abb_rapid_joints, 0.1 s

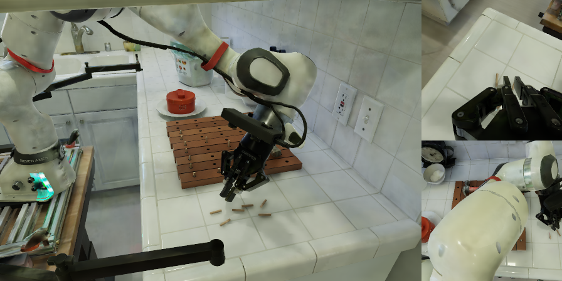R joints -18 36 -6 -88 -25 96 -45, 490 -339 65, -57 -27 -77, -49 87 5, 15. Camera 344 -796 500, 19 83 -52, 97 -23 0
MoveAbsJ [-17.8,36.1,-6.2,-87.6,-25.0,96.3,-45.4], vmax, fine, tool0;
g_MoveTo 14.7;

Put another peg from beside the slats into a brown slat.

MoveAbsJ [-16.0,46.1,-8.1,-74.8,-25.9,88.3,-41.5], vmax, fine, tool0;
g_MoveTo 14.5;
